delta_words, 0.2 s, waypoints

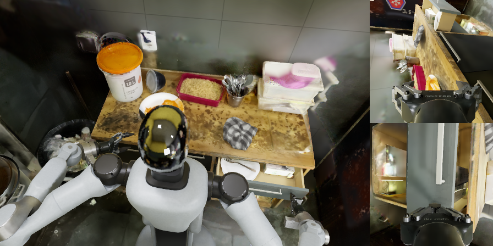R 543 1280 486, 10 56 82, 6 -83 55, 0. L -261 1075 680, 80 38 47, -32 93 -19, 99. Camera 1205, 0 81 59, 100 0 0

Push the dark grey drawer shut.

R right 1 up 3 away 15 tipaway 1 L right 0 open 1
